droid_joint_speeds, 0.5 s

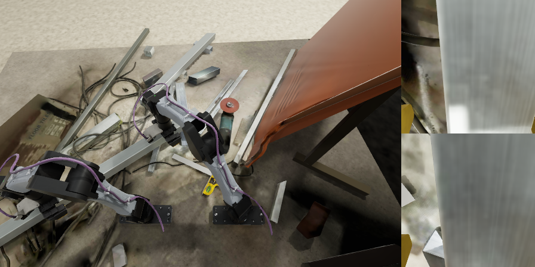R joints 42 133 115 -73 -1 -86, 332 121 73, -2 1 -100, 79 62 -1, 93. L joints 84 105 71 -52 -1 -44, 37 520 61, 0 7 -100, 79 61 4, 91. Camera -165 -28 907, 52 0 -85, 1 -100 1

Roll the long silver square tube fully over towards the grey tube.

[-0.01, -0.72, -0.95, 0.86, 0.03, -0.05, 0.00, 0.28, -0.43, -0.31, 0.22, 0.49, 0.19, 0.00]
